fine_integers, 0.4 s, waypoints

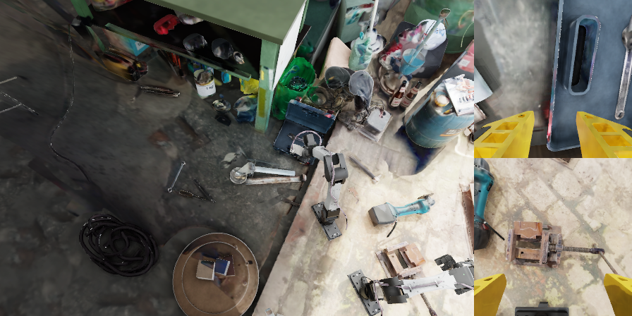R 271 -242 374, 44 0 -90, 3 -100 1, 94. L 62 618 61, -1 33 -94, 70 68 23, 39. Camera -633 -22 1775, 17 41 -90, 93 -38 0
27134,-24211,37373,30535,433,7122,9400,6178,61767,6121,-11125,-27531,-4554,3895

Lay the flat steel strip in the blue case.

27137,-24210,37399,30533,430,7139,9400,-3549,48099,7383,-10957,-26779,-2797,4436
